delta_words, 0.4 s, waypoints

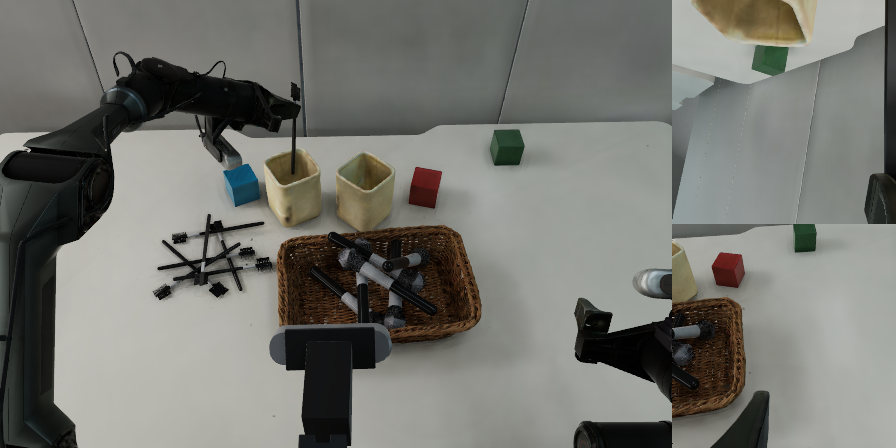R 310 546 357, 2 51 86, 100 5 -5, 101. L -75 617 781, 78 49 40, -53 17 83, 4. Camera 834, 0 75 66, 100 0 0

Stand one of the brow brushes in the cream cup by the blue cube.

R right 0 L left 3 down 46 away 4 ccw 1 close 4
